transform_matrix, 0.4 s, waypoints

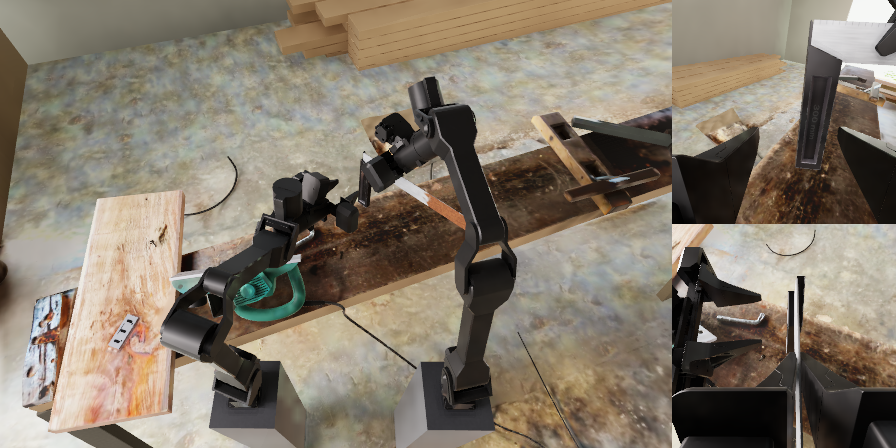R 398 -74 277, 31 46 -83, 68 -72 -14, 1. L 401 11 210, 71 -67 -21, -65 -74 14, 60. Camera -183 3 947, 55 3 -83, 1 -100 -3
right matrix: 0.663 0.681 0.309 0.398 0.522 -0.717 0.462 -0.074 0.537 -0.145 -0.831 0.277; gripper: 0.001
left matrix: 0.253 -0.653 0.714 0.401 -0.037 -0.744 -0.667 0.011 0.967 0.142 -0.213 0.210; gripper: 0.060

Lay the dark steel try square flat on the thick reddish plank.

right matrix: 0.663 0.682 0.310 0.399 0.522 -0.717 0.462 -0.074 0.537 -0.145 -0.831 0.277; gripper: 0.000
left matrix: 0.208 -0.694 0.689 0.383 -0.027 -0.708 -0.705 -0.001 0.978 0.128 -0.167 0.213
